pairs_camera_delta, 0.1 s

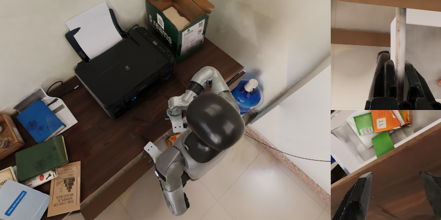R 40 52 893, 0 42 91, -98 16 -7, 56. L -51 233 951, -26 2 97, 72 -66 21, 7. Camera 896, 0 -42 -91

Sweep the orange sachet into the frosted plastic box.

R: position x=+2 y=+6 z=-3 rotation rx=-0.9 ry=-0.1 rz=-0.7 grip=+1 | L: position x=+0 y=+0 z=+0 rotation rx=+0.0 ry=+0.1 rz=+0.0 grip=-7
